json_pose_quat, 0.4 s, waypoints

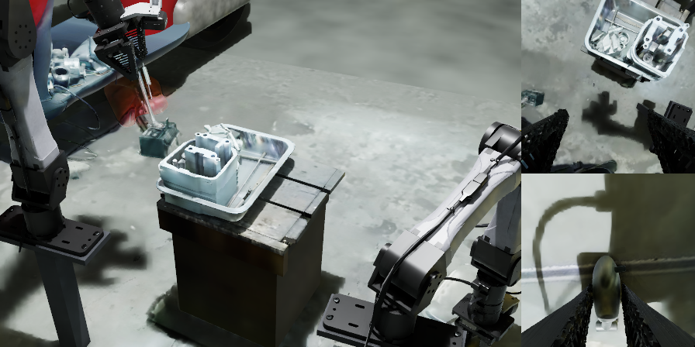R 288 -455 -290, 2 -2 -100, -41 -91 1, 34. L 273 261 216, 12 -35 -93, -94 -34 1, 93. Camera -677 -364 751, 76 30 -58, 36 -93 0
{"right": {"position": [0.288, -0.455, -0.290], "rotation": [0.006, 0.977, -0.212, 0.010], "gripper": 0.034}, "left": {"position": [0.273, 0.261, 0.216], "rotation": [0.112, 0.805, -0.562, 0.153], "gripper": 0.093}}

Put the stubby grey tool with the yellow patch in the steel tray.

{"right": {"position": [0.327, -0.471, -0.233], "rotation": [0.021, 0.977, -0.197, 0.079], "gripper": 0.000}, "left": {"position": [0.274, 0.261, 0.215], "rotation": [0.110, 0.805, -0.562, 0.153], "gripper": 0.094}}
